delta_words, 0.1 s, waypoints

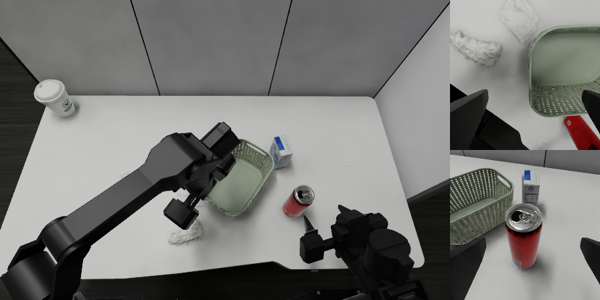R 239 614 156, -24 53 81, 96 0 28, 86. L -33 617 206, 12 99 8, 58 -14 81, 86. Camera 791, 1 88 47, 100 -2 0

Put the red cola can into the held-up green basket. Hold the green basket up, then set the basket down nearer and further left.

R left 4 down 4 away 3 tipaway 0 L right 2 down 4 cw 1 close 40
